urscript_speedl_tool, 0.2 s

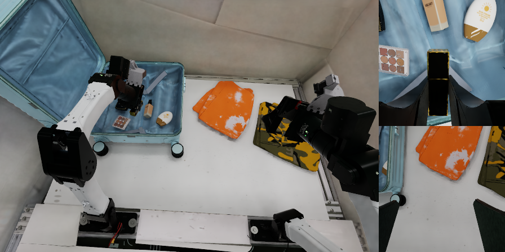R 268 479 327, -14 45 88, 95 31 -1, 95. L -209 672 521, 18 86 48, 95 -2 -32, 22. Camera 840, 1 84 54, 100 -2 0

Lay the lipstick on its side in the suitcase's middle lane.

speedl(in_tool([0.000, 0.000, 0.000, 0.00, 0.00, 0.00]), a=5) # right
rq_move(2) # right
speedl(in_tool([0.050, -0.103, 0.260, 0.31, 0.05, -0.44]), a=5) # left
rq_move(238) # left
